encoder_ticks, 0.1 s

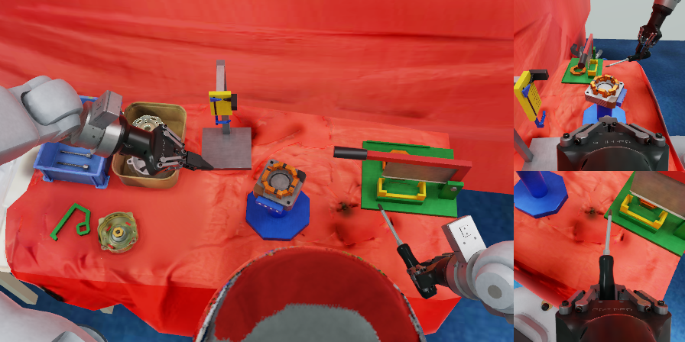R joints 56 19 -128 133 100 -29 26, 329 -231 86, 32 20 -92, 52 -85 0, 22. L joints 126 30 -53 -95 -73 -17 47, 440 165 191, 7 -82 -57, -100 -9 0, 0. Camera -33 21 1107, 46 5 -89, 12 -99 0
2685,2264,590,3557,3185,1723,2347,22,3478,2392,1446,969,1218,1859,2581,0

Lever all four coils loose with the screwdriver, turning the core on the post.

2686,2278,597,3546,3170,1727,2317,0,3478,2392,1446,969,1218,1859,2581,0
